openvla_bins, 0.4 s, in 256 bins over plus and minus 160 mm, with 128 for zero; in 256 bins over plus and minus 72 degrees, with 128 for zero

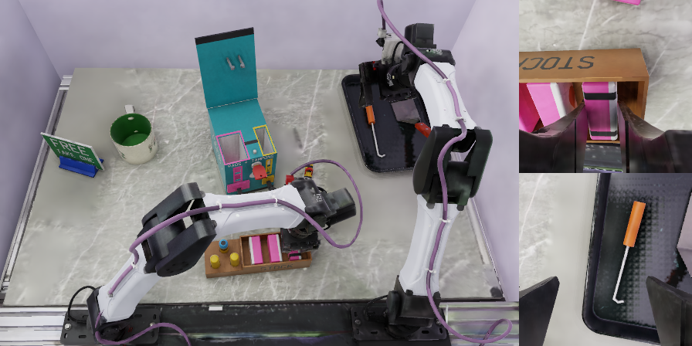R 299 -188 1085, -25 -3 97, 95 -18 24, 87. L 78 169 978, -6 26 96, 99 -9 8, 25. Camera 975, 3 -50 -87

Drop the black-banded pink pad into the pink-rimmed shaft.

103 159 49 130 92 113 247 143 102 87 117 142 115 0
